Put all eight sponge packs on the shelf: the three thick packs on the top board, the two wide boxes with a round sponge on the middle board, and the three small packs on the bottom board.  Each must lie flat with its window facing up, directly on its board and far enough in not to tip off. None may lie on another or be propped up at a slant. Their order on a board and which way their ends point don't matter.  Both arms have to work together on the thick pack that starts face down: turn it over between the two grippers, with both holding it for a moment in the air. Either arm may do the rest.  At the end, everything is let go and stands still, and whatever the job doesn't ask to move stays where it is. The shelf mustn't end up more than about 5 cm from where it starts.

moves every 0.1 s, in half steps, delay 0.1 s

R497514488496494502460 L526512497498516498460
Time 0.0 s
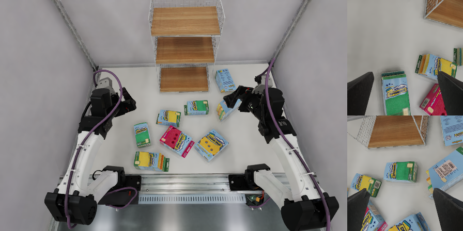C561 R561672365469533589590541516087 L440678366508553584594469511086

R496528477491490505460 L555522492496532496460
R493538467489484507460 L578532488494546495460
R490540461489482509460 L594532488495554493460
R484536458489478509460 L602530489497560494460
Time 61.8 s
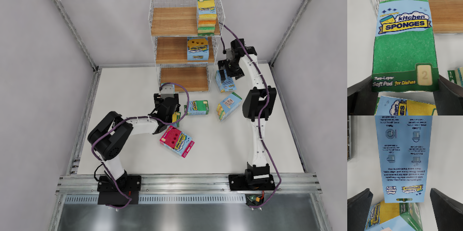C561 R572712422493592539598500518085 L485709393499533595600502500067

R502528500 L502538579
R501516506506500501500 L510536577502506498490
R503510508508498499500 L516526574505508494490
R503506508510498499500 L520526577505510494490
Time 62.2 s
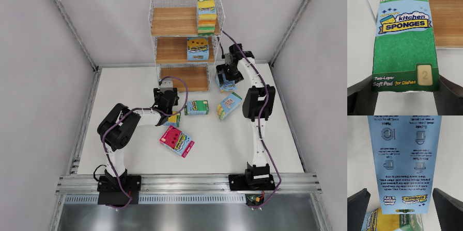C561 R572720421493593536598500518086 L484716405496534594600504503067

R503506508510498499500 L518524574505510494490
R503502506510498499500 L518522572504508496490
R505498509510498499500 L516524560504508496490
R505494511512498499500 L515522546502508496490
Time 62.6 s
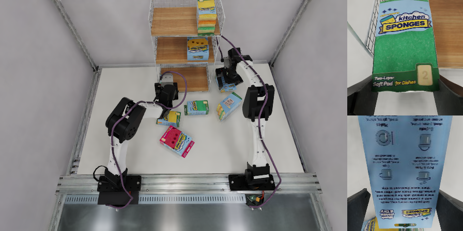C561 R572726421493593536598500518086 L484720417496533594600503503067

R505492509510498501500 L514520536502508496490
R505490507510498501500 L513512528502508496490
R505486507510498501500 L512512523502508496490
R506488505508498499500 L512512519502506498490
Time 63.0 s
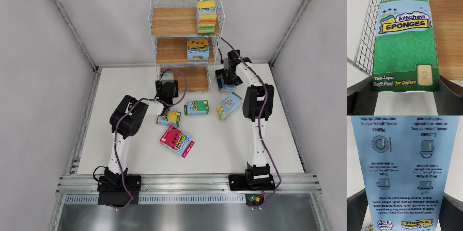C561 R572729422493593537598500518086 L484722421497533594600503502067

R506488505508498499500 L512512519502506498490
R506488505508498499500 L512514519502506498490
R506492503508498499500 L510516519502506498490
R506492501506498499500 L508514519502506498490
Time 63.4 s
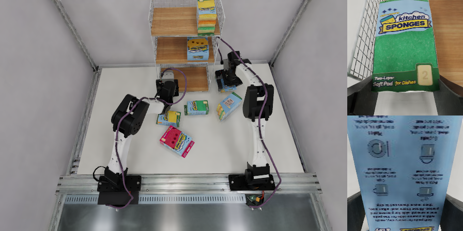C561 R572731422493592537598500518086 L485723424498533594600503502067

R506486503506498499500 L509512513502506496490
R506478505508498499500 L509508509502506496490
R506478503506498499500 L512504505502506496490
R504478502506498499500 L512502505502506496490
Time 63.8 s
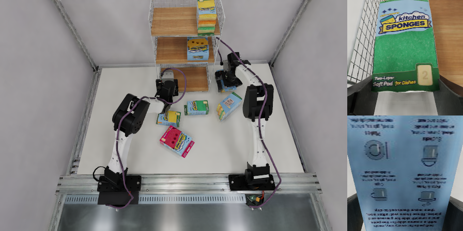C561 R572732422493592538598500519086 L485724425498533594600503501067

R504480500 L512502505502506496490
R504480500 L510504505502506496490
R504480500 L508504505
R504484504 L506502503
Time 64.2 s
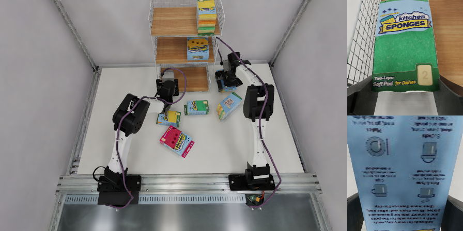C561 R573730422493592539598499519086 L486725425500533594600502500067

R502494502
R500504500
R500508498
R500508498
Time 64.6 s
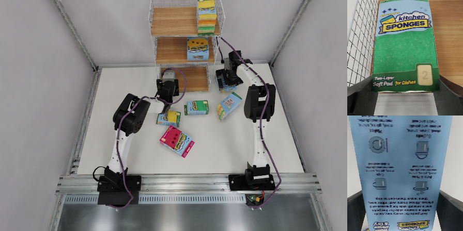C561 R573728422493591541598499519086 L486725426501532595600501499067

R500508498
R500508498
R500508498
R500508498
R500508498
R500506498
R500506498498500500460 L498502500500498500514
R500506498498500500460 L498502500500498500511
R500506498498500500460 L498502500500498500510
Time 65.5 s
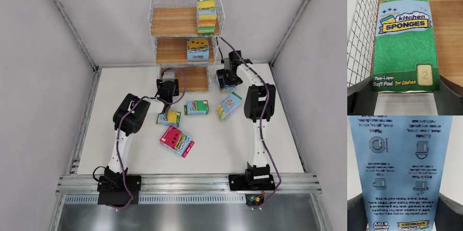C561 R573728422493591541598499519068 L486724426501532595600501499077

R498506498498500500460
R500506498498500500460
R498506498498500500460
R498506498
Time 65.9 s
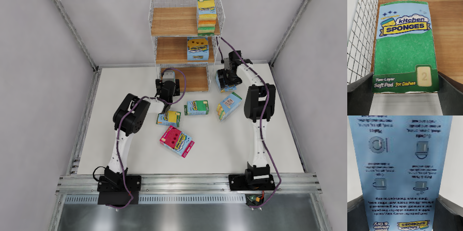C561 R573728422493591541598499519068 L486724426501532595600501499077

R500506498
R498476496 L497494488
R499446494500500500490 L498486478
R499420494 L497480468
R498400482510498497490 L495474451
R497392470519494494490 L499462438
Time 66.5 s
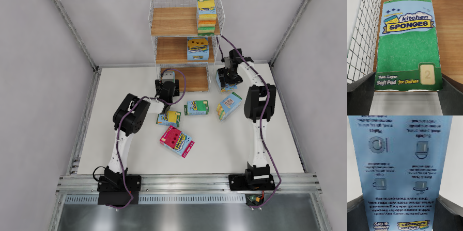C561 R573723422493591540598499519068 L484726424499533594600503500077

R499394456521494492490 L503450436
R499370456535490490490 L506426428
R494352463548488487490 L502410420500502496500
R491348455552486485490 L493394417489504491500
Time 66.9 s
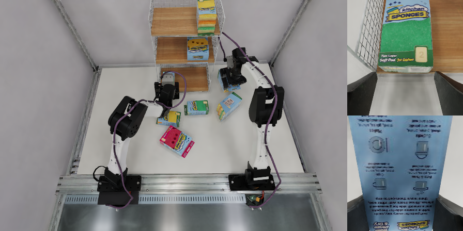C561 R574712411494590543597495522068 L485718415500532595600502500077

R489344457554484484490 L482384420475508485500
R492350461558484482490 L472390423462512480500
R496362457556484482490 L468410422450518479500
R500378458556486482490 L472426425442522476500
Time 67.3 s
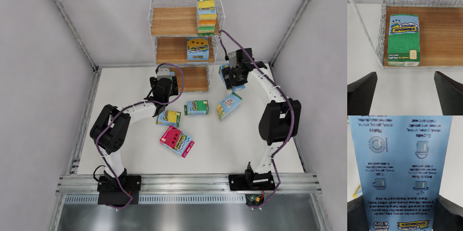C561 R572693400495579561594484529068 L483695407506537593600492497077

R502384462556486482490 L476434419438524475500
R503396468556486480490 L486448406436526475500
R503406472556486480490 L493456395434528475500
R503426490546490485490 L500480407448522480500
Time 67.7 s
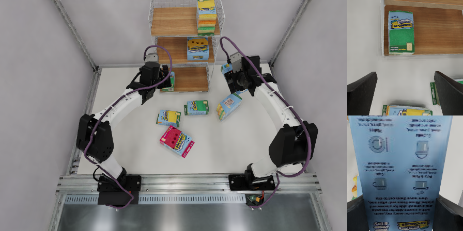C561 R573682391496566575590470531068 L478681402518553583597479493077

R501434492546490487490 L504484402448522478500
R499438494550488485490 L505482398446522476500
R484450480554486484490 L507470392445524472500
R471444473558486482490 L514460389445524468500
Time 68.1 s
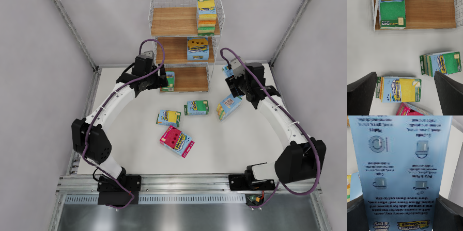C561 R573680386495555583585459532068 L478676393530566569594468491077

R448440474564486485490 L522470386443524468500
R436444475566486485490 L533476383441524468500
R430454476562490486490 L543480394443524468500
R430458476559494490490 L548486407443522470500
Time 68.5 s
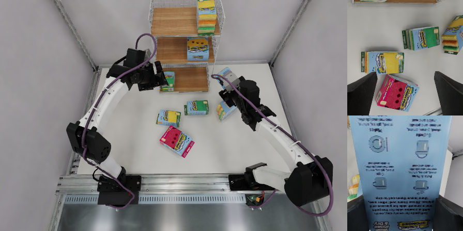C561 R563681379487538592577445533068 L480669383544573552588453490077

R445454484553500494490 L544498422448520476500
R448456482551502497490 L548502431448518476500
R446456480550504499490 L551498433450518477500
R444458478548502501490 L551490439454516477500
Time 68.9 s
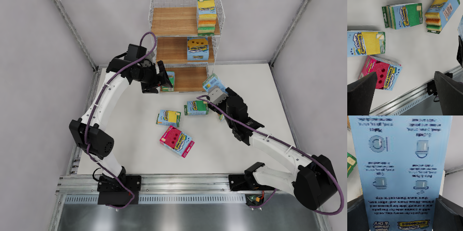C561 R551682374483523596570434529068 L486668378554576536582444494077

R440468476544502503490 L559486440454516475500
R444470478542504504490 L563484438452518477500
R448472478540504506490 L565484439454518477500
R467466486533506508490 L550488445462516482500
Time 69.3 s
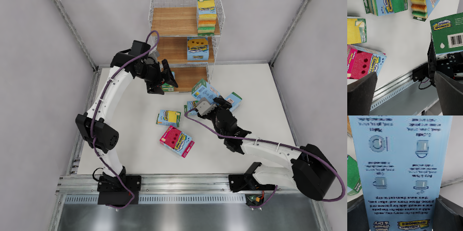C561 R539685369478512597564427524068 L494666376563574523577436499077

R477462490531508511490 L540492444463514484500
R481460490529508513490 L536488449467512484500
R477470486525504511490 L537486454469512485500
R480478484519504510490 L535488455471512487500
